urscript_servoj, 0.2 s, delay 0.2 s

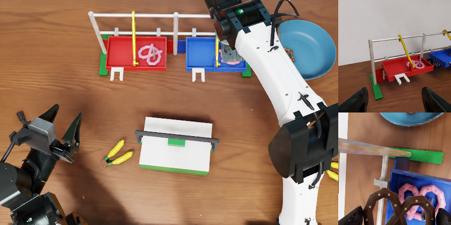R joints 24 123 118 -66 25 106, 480 -133 181, 43 -27 -86, -90 -9 -42, 66. L joints 33 31 12 16 55 1, 256 255 239, 93 -36 -3, -36 -93 0, 51. Camera 28 32 901, 33 1 -94, 1 -100 -1
servoj([0.4125, 2.1450, 2.0666, -1.1529, 0.4313, 1.8414]) # right
rq_move(68) # right
servoj([0.5759, 0.5478, 0.2010, 0.2864, 0.9560, 0.0144]) # left
rq_move(110) # left

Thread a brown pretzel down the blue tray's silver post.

servoj([0.4107, 2.1332, 1.9661, -1.0890, 0.4152, 1.8441]) # right
rq_move(75) # right
